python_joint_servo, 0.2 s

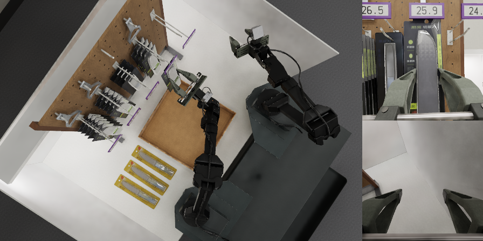R joints -29 -37 60 3 10 3, 288 -433 272, 75 -35 -56, -48 -87 -9, 68. L joints -63 33 1 -53 -84 46, 396 -119 372, 91 -2 42, -3 -100 1, 38. Camera 251 54 1436, 3 -4 -100, -82 -57 0
right.servo_j([-0.514, -0.651, 1.050, 0.044, 0.170, 0.049])
right.gripper.move(0.068)
left.servo_j([-1.108, 0.585, 0.018, -0.932, -1.468, 0.808])
left.gripper.move(0.038)

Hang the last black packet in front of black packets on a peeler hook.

right.gripper.move(0.069)
left.servo_j([-1.088, 0.601, -0.004, -0.921, -1.454, 0.818])
left.gripper.move(0.000)
